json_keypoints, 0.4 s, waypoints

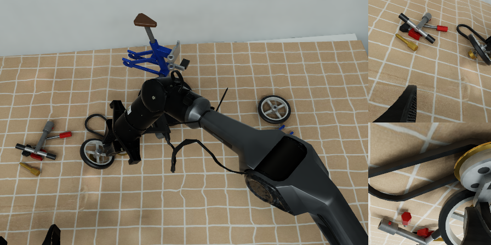R 377 145 37, -4 58 -81, -97 -23 -12, 25. L 170 279 132, 91 -11 -40, 1 -96 28, 100. Camera 12 26 776, 48 -6 -88, -13 -99 0
{"right": {"points": [381.2, 75.5, 134.7, 398.3, 150.5, 39.9, 355.1, 140.2, 34.5]}, "left": {"points": [61.2, 292.0, 180.4, 170.8, 221.4, 149.0, 169.9, 336.4, 115.7]}}

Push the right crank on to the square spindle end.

{"right": {"points": [382.0, 78.1, 131.5, 401.2, 153.7, 37.6, 357.9, 143.8, 31.5]}}
